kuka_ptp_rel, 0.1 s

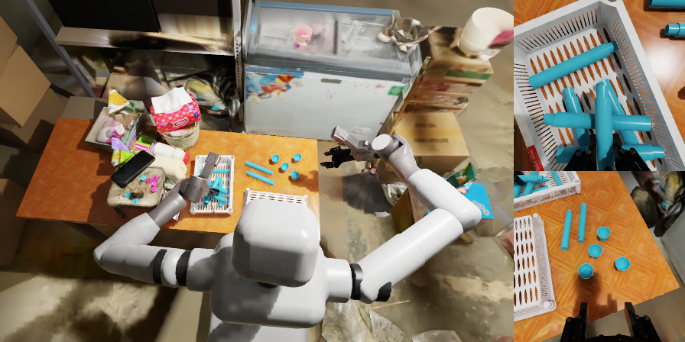R joints 105 53 -132 -77 67 3 46, 510 -217 181, 20 63 -75, 95 -31 0, 45. L joints -14 54 37 -114 -92 57 47, 395 239 51, 39 -11 -91, -28 -96 0, 18. Camera -125 30 1257, 46 2 -89, 7 -100 1

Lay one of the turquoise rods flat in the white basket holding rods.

L: PTP_REL {A1 -0.29, A2 0.17, A3 -0.39, A4 -0.53, A5 -1.51, A6 0.54, A7 1.29}
L: GRIP(6.4)
